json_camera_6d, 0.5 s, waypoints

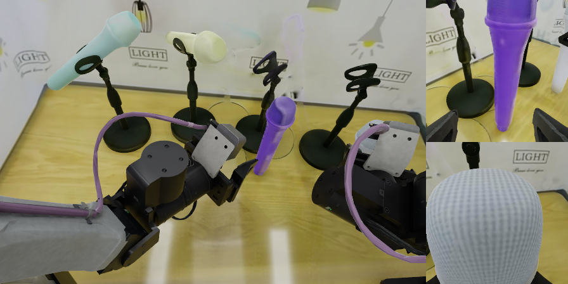R 272 19 499, 24 -51 83, 96 23 -14, 37. L 46 19 491, 72 -40 57, 66 63 -41, 61. Camera 561, 4 -56 -83
{"right": {"position": [0.272, 0.019, 0.499], "rotation": [0.121, -0.832, -0.542, 0.963, 0.230, -0.138], "gripper": 0.037}, "left": {"position": [0.046, 0.019, 0.491], "rotation": [0.194, -0.670, -0.716, 0.663, 0.628, -0.408], "gripper": 0.061}}

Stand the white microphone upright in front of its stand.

{"right": {"position": [0.273, 0.012, 0.492], "rotation": [0.137, -0.794, -0.592, 0.957, 0.260, -0.128], "gripper": 0.022}, "left": {"position": [0.052, 0.022, 0.484], "rotation": [0.206, -0.653, -0.728, 0.620, 0.663, -0.420], "gripper": 0.062}}
